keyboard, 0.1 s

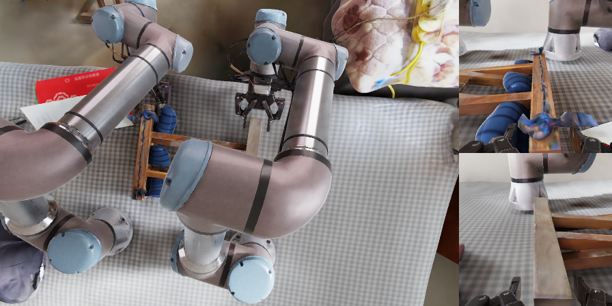R 24 941 63, -11 53 -84, -99 2 13, 66. L -302 927 111, -11 53 -84, -99 1 13, 65. Camera 995, -6 100 -2, 100 6 0

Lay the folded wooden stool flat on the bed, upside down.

R> r6 w2 i2 x1 L> r6 w3 i2
